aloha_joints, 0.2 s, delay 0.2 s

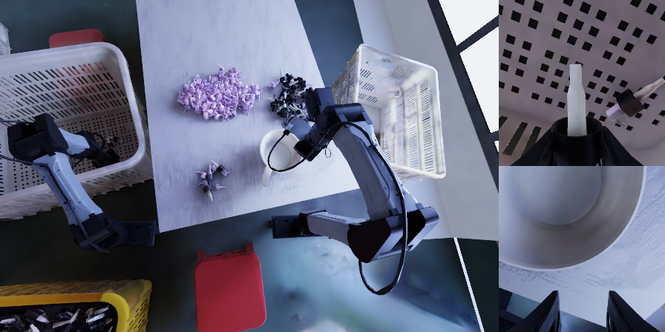R joints 9 82 71 -76 7 -37, 246 -294 566, 6 -12 -99, 72 -69 13, 33. L joints 31 167 86 -8 0 -10, 322 506 119, 1 0 -100, 67 -75 1, 29. Camera 29 -15 1157, 26 -15 -95, -4 -99 14
[0.548, 2.917, 1.501, -0.143, 0.007, -0.182, 0.30, 0.155, 1.435, 1.233, -1.329, 0.129, -0.652, 0.33]

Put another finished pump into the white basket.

[0.566, 3.151, 1.733, -0.168, -0.003, -0.160, 0.19, 0.675, 1.481, 1.276, -1.366, 0.083, -0.310, 0.33]
